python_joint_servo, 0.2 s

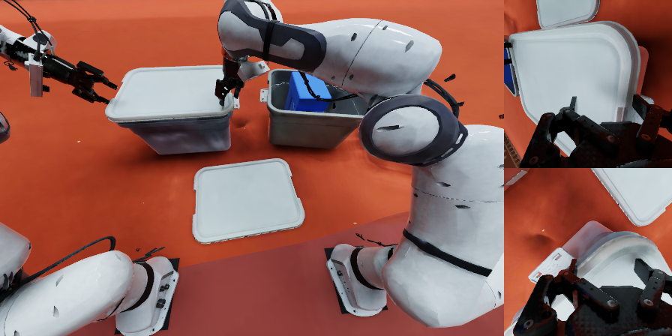R joints 12 49 41 -52 -19 101 -10, 632 80 297, -3 23 -97, -77 62 17, 88. L joints 24 33 7 -71 -42 85 25, 648 545 319, 7 -66 -75, -8 74 -66, 88. Camera 67 22 694, 50 -5 -86, -6 -100 2
right.servo_j([0.213, 0.860, 0.711, -0.912, -0.338, 1.761, -0.182])
right.gripper.move(0.088)
left.servo_j([0.420, 0.569, 0.120, -1.244, -0.728, 1.476, 0.441])
left.gripper.move(0.088)

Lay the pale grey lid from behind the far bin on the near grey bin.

right.servo_j([0.208, 0.856, 0.717, -0.943, -0.335, 1.798, -0.179])
left.servo_j([0.417, 0.566, 0.113, -1.266, -0.740, 1.485, 0.448])
